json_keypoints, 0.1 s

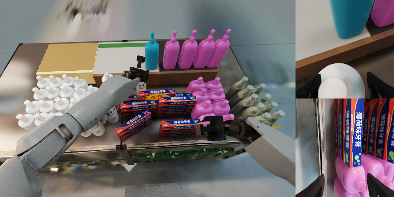R 395 -218 272, 33 26 -91, 93 5 36, 59. L 764 81 248, 73 -23 -65, -31 -95 -1, 63. Base. Head 0 58. Camera 161 61 937, 52 -2 -85, -2 -100 1
{"right": {"points": [355.4, -250.0, 380.7, 358.5, -220.4, 257.9, 432.3, -216.4, 286.3]}, "left": {"points": [676.5, 108.3, 325.9, 750.8, 41.1, 247.9, 776.8, 120.2, 248.9]}, "base": [0.0, 0.0, 0.000], "head": [0.000, 1.016]}

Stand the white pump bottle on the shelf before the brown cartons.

{"right": {"points": [355.4, -249.9, 380.8, 358.0, -220.4, 257.8, 432.7, -216.2, 286.5]}, "left": {"points": [673.4, 105.5, 329.8, 747.8, 36.8, 253.0, 774.1, 116.4, 253.0]}, "head": [0.000, 1.018]}
